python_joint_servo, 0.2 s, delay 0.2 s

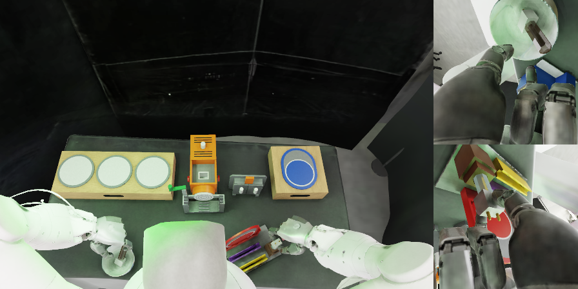R joints 152 -51 -113 120 -91 -36 14, 268 -267 116, -12 22 -97, -88 -47 0, 20, tips -45 -81 196, -44 -109 196, -26 -78 97, -6 -80 91, 13 -87 80. L joints 144 -38 -106 120 -105 -38 19, 220 273 120, -24 5 -97, 51 -84 -17, 34, tips -47 75 196, -46 117 196, -25 78 97, -4 81 92, 15 85 82. Camera 48 -43 1220, 48 0 -88, 4 -100 2
right.servo_j([2.651, -0.892, -1.964, 2.092, -1.594, -0.633, 0.240])
right.gripper.move(0.020)
right.move_thumb(-0.045, -0.081, 0.196)
right.move_index(-0.044, -0.109, 0.196)
right.move_middle(-0.026, -0.078, 0.097)
right.move_ring(-0.006, -0.080, 0.091)
right.move_little(0.013, -0.087, 0.080)
left.servo_j([2.505, -0.655, -1.846, 2.090, -1.837, -0.659, 0.339])
left.gripper.move(0.034)
left.move_thumb(-0.047, 0.075, 0.196)
left.move_index(-0.046, 0.117, 0.196)
left.move_middle(-0.025, 0.078, 0.097)
left.move_ring(-0.004, 0.081, 0.092)
left.move_little(0.015, 0.085, 0.082)

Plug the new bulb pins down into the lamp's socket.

right.servo_j([2.720, -0.776, -2.025, 2.138, -1.492, -0.684, 0.297])
right.gripper.move(0.000)
right.move_thumb(-0.046, -0.080, 0.196)
left.gripper.move(0.036)
left.move_thumb(-0.047, 0.076, 0.195)
